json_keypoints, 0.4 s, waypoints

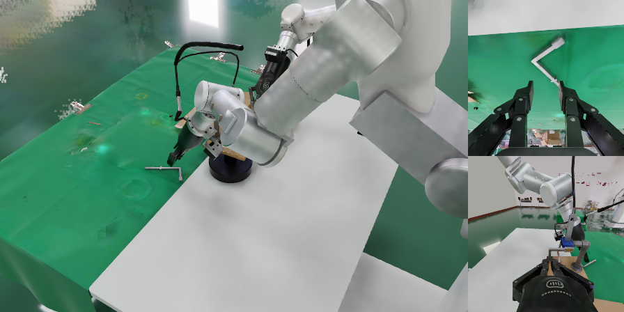R 316 -42 207, -6 87 -50, 100 7 1, 7. L 525 116 65, 51 -4 -86, 7 100 0, 35. Camera -159 901 1033, 37 -63 -68, -86 -50 0
{"right": {"points": [322.9, -145.5, 266.9, 302.6, -42.6, 207.1, 329.2, -40.7, 207.3]}, "left": {"points": [464.0, 120.8, 168.2, 526.6, 143.5, 64.7, 522.8, 88.8, 64.9]}}

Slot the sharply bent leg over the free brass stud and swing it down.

{"right": {"points": [322.6, -140.9, 267.1, 305.9, -37.5, 207.7, 325.8, -36.1, 207.9]}, "left": {"points": [464.1, 120.5, 168.3, 526.6, 143.3, 64.7, 522.8, 88.6, 64.9]}}
